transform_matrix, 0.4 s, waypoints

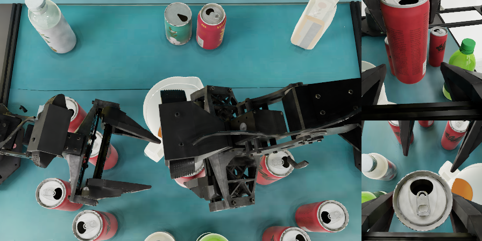R -77 2 303, -8 55 -83, 99 15 1, 55. L -74 60 272, -17 -96 -21, -99 17 1, 65. Camera -165 6 807, 28 1 -96, 0 -100 -1
right matrix: -0.130 0.988 -0.081 -0.077 0.819 0.153 0.553 0.002 0.559 0.006 -0.829 0.303; gripper: 0.055
left matrix: -0.027 -0.985 -0.170 -0.074 -0.204 0.172 -0.964 0.060 0.979 0.009 -0.205 0.272; gripper: 0.065

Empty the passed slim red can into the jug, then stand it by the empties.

right matrix: -0.122 0.989 -0.079 -0.084 0.811 0.146 0.567 0.004 0.572 0.005 -0.820 0.311; gripper: 0.043
left matrix: -0.028 -0.985 -0.170 -0.074 -0.203 0.172 -0.964 0.060 0.979 0.008 -0.204 0.272
